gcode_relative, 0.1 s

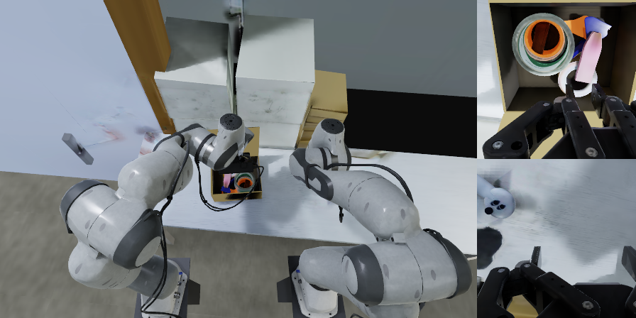R 375 -283 179, 0 0 -100, -11 99 0, 88. L 416 20 181, 6 -1 -100, -5 100 -1, 24. Camera -94 10 1211, 46 -1 -89, -1 -100 0

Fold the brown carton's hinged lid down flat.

T2 G91 G1 X12.8 Y3.5 Z19.5 A0.0 B-1.7 C0.0 S22.8
